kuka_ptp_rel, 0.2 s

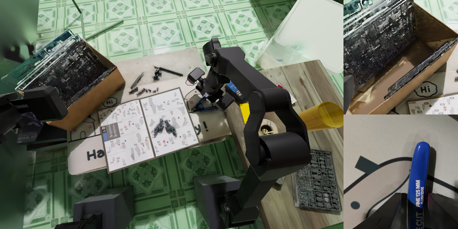R joints 0 124 92 -58 0 54, 406 -230 15, 0 -1 -100, -81 -58 0, 20. L joints 0 71 74 -45 -1 -1, 352 230 280, 75 2 -66, 2 -100 0, 86. Camera 177 -56 584, 29 -4 -96, -13 -99 0

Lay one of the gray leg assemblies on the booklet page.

R: PTP_REL {A1 -0.11, A2 -1.17, A3 2.81, A4 -4.10, A5 -0.26, A6 -0.13}
R: GRIP(22.2)
